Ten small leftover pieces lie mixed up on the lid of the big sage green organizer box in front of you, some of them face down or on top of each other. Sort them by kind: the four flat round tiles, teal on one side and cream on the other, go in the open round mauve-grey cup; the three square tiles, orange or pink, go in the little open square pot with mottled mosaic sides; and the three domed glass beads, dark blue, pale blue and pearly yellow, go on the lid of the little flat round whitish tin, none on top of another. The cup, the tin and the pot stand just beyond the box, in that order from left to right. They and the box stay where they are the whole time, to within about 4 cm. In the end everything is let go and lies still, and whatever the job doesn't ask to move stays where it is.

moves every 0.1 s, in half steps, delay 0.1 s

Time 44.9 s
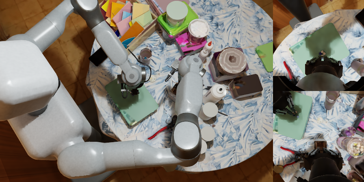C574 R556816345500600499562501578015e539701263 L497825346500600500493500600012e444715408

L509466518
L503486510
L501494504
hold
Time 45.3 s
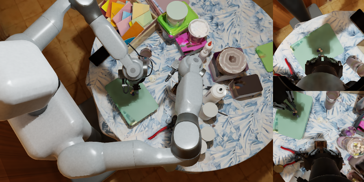C574 R556816345500600499562501579015e539701263 L499821348501600500493500600012e442711410

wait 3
R479500493501490502507 L506492521500488500500
R459500486501480502507 L512486539500478500500
R426502476500464500505 L525480574502458499500
R401502473500452500500 L531478595500444500500
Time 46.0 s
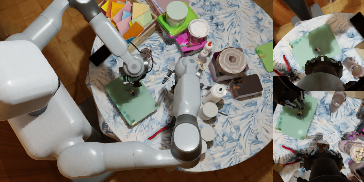C574 R548816343500600500550500587021e539699261 L500819355500600500478500597012e439710412

R383506480500448500500 L536482611502438499500
R385508488500448500500 L539484612502438499500
R384516501500448500500 L535490610500438500500
R383522512500446500500 L537492613502438499500
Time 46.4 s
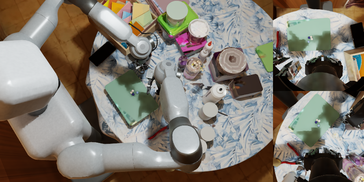C574 R525818341500600500515500599021e538697262 L506816377499600500438500578012e434709416

R391530519500448500500 L532496607502442499500
R399536523500452500500 L529500596500446500500
R432528517498468501500 L519502567500464500500
R457518510498482501500 L513502540502480499500
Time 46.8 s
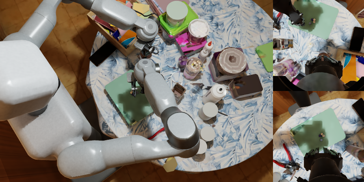C574 R508822345500600500486500599021e537698270 L512816394500600501416499554012e431710417

R486510505500494500500 L504502512500492500500
R496506501
hold
hold
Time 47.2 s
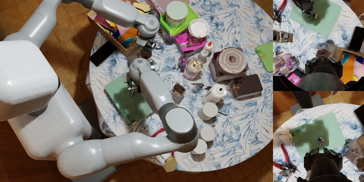C574 R504824346499600500481500598021e537699275 L513816397500600501413499548012e432711417

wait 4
R493520498 L500524500
R485538494499500498500 L502548499
R484542489 L497572500
R485534494 L497580502
R496522498 L495570504
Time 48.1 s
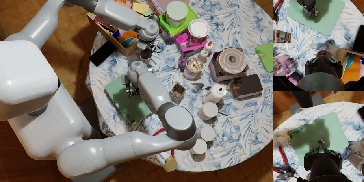C574 R502830345500600500481500598021e537702276 L513826396500600500413500549012e433715416

R497516500 L497558502
R500508500500500500488 L500532503500500500514
R498502501500500500488 L498516501500500500508
R498502501500500500491 L501500504502500499505
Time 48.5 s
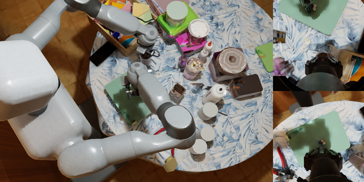C574 R502833344500600500481500598013e537704277 L513835396500600500413500548020e435720414

L500496503
R498490501 L501476502
R498480501 L501456504
R505456509500500500505 L504434502
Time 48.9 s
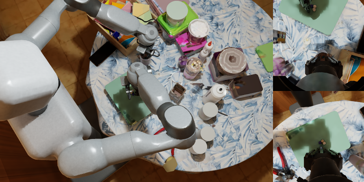C574 R502832344500600499481501598013e537702277 L512832397499600501413499548020e434719415

R513436517 L503424500e481472515
R516444523 L503426500e481474512
R513462520 L504434499
R507482509 L502462499
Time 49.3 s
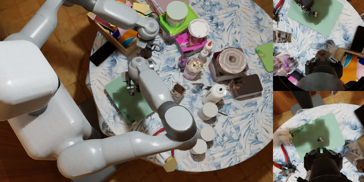C574 R504823347500600499481501598013e536698276 L512818397499600501412499548020e431714417

R505490506 L503484500
R500494503
R500494503
R501496502
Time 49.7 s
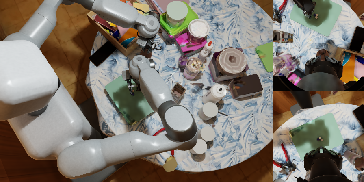C574 R504822347500600499481501598013e536698276 L513816396500600501413500549020e431712417

hold
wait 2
R522500503500508500500 L475500497
R544500504500518500500 L451500492
R581506523502534499500 L412502477500504500500
